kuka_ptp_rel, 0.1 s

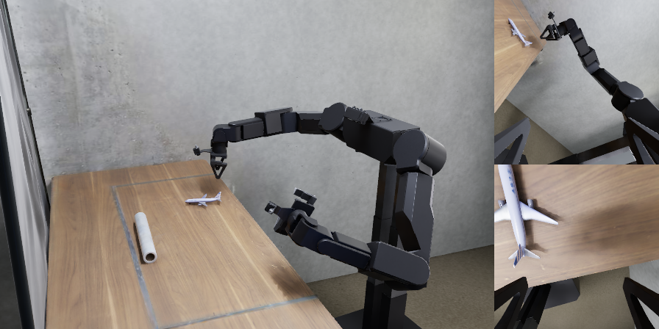R joints -33 75 35 -89 -78 -28 85, 484 -544 105, 7 -3 -100, -36 -93 0, 99. L joints 31 -27 -23 95 125 -5 -80, 496 76 213, -26 -96 5, -43 16 89, 99. Torso joints 60. Base. Camera 1209 1282 852, -40 -85 -34, -90 43 0

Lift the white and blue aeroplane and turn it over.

R: GRIP(99.2)
SET_base({forward 4.4, left 2.2, turn_left 0.11})
